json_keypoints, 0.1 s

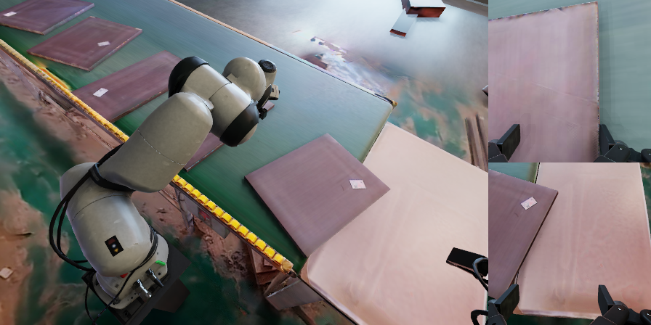R 353 -348 361, 48 0 -87, 2 -100 1, 89. L 775 429 20, 25 23 -94, -8 -96 -26, 89. Camera -3 1 788, 52 28 -81, 59 -80 10
{"right": {"points": [295.3, -348.4, 466.4, 352.4, -293.9, 360.8, 354.4, -403.1, 362.0]}, "left": {"points": [744.5, 401.6, 133.1, 770.2, 376.6, 6.2, 779.1, 481.8, 34.3]}}

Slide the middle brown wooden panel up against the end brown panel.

{"left": {"points": [701.7, 443.4, 136.2, 727.9, 417.3, 9.7, 736.3, 522.7, 36.8]}}
